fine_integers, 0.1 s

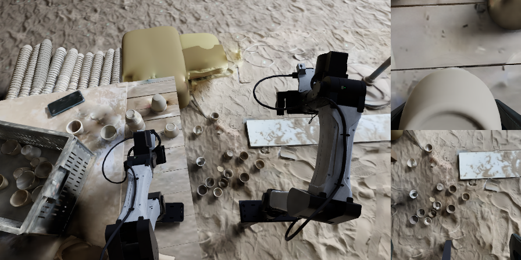R 274 -253 307, 47 0 -88, 0 -100 0, 98. L 222 238 51, 49 7 -87, 12 -99 -1, 69. Camera -115 50 892, 47 1 -88, -1 -100 -2
27376,-25262,30677,30454,33,7625,9820,22242,23768,5094,-29963,-1781,-7837,6869

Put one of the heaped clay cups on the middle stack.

27372,-25258,30680,30456,31,7625,9820,22794,23801,5162,-29911,-1791,-8136,9404
